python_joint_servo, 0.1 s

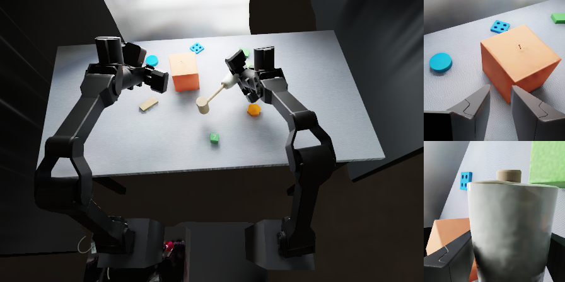R joints 10 122 88 -5 -19 62, 557 -94 97, 67 44 -60, -35 -52 -78, 44. L joints -3 103 83 -20 17 12, 505 178 183, 72 -32 -62, -39 -92 2, 16. Camera -2 -25 795, 39 1 -92, 1 -100 -1
right.servo_j([0.175, 2.122, 1.537, -0.093, -0.325, 1.083])
right.gripper.move(0.044)
left.servo_j([-0.044, 1.800, 1.449, -0.353, 0.296, 0.214])
left.gripper.move(0.016)

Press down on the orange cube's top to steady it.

right.servo_j([0.179, 2.105, 1.547, -0.108, -0.314, 1.098])
right.gripper.move(0.000)
left.servo_j([-0.047, 1.831, 1.480, -0.351, 0.303, 0.229])
left.gripper.move(0.000)
